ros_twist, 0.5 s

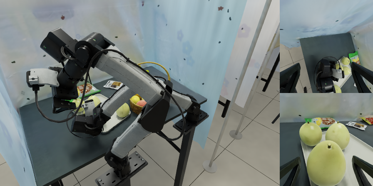R 367 173 59, 92 -31 -24, -30 -95 6, 97. L 167 354 360, 52 40 -76, 85 -32 42, 98. Camera -384 459 719, 62 -53 -58, -65 -76 -1

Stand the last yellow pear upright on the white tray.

right_twist: {linear: {x: 0.005, y: -0.004, z: 0.098}, angular: {x: -0.05, y: 0.38, z: 0.05}}
right_gripper: {position: 0.098}
left_twist: {linear: {x: 0.000, y: 0.000, z: 0.000}, angular: {x: 0.00, y: 0.00, z: 0.00}}
left_gripper: {position: 0.098}
